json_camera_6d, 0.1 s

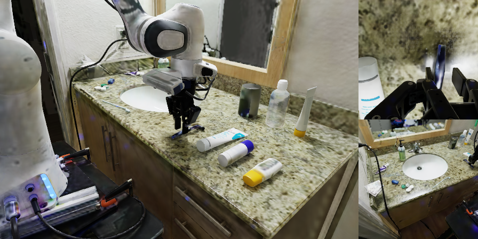R 7 26 740, -3 90 44, -64 -35 68, 33. Camera 373, 2 -90 -43
{"arm": {"position": [0.007, 0.026, 0.740], "rotation": [-0.768, 0.260, -0.585, -0.640, -0.351, 0.684], "gripper": 0.033}}

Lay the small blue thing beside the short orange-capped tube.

{"arm": {"position": [-0.015, -0.029, 0.748], "rotation": [-0.734, 0.275, -0.621, -0.679, -0.332, 0.655], "gripper": 0.033}}
